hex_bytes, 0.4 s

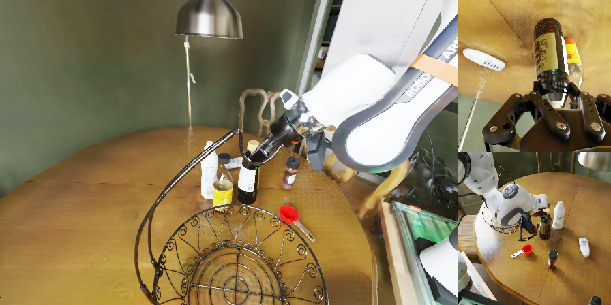R 80 279 458, -53 80 29, -47 1 -88, 51. Camera 461, 3 50 87, 100 -6 0

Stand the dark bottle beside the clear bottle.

81D7E887980B7FF806DFE
